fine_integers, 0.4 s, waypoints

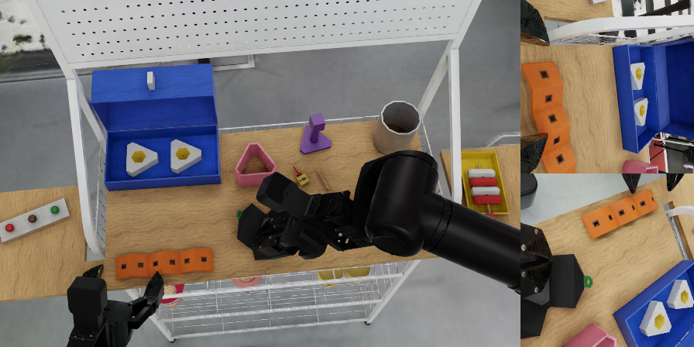R 470 25 149, 22 52 -82, 89 -46 -5, 0. L 449 265 125, 80 -17 -57, -21 -98 0, 94. Camera 146 60 1100, 43 -5 -90, -11 -99 0
47045,2529,14926,-23211,-13898,-6785,0,44892,26457,12509,26805,-2848,14081,9438

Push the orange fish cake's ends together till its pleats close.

46300,6815,14460,-21826,-15167,-7073,0,44879,26443,12488,26805,-2851,14080,9455
